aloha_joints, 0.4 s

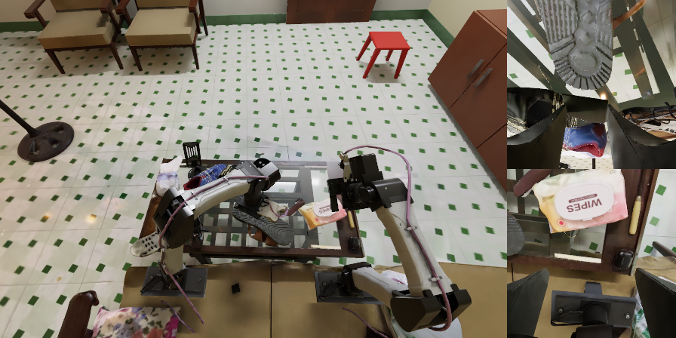R joints 12 64 71 -70 4 3, 218 -273 319, 46 3 -89, 13 -99 4, 87. L joints -50 109 92 -73 0 67, 250 69 217, 0 0 -100, -89 45 0, 39. Camera -134 7 1047, 55 3 -83, 4 -100 -2
[-0.865, 1.907, 1.609, -1.272, -0.005, 1.170, 0.45, 0.213, 1.125, 1.240, -1.216, 0.071, 0.055, 1.00]

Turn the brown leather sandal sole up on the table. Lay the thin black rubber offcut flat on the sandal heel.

[-0.864, 1.930, 1.609, -1.263, 0.001, 1.180, 0.32, 0.112, 1.070, 1.233, -1.226, 0.011, 0.012, 1.00]
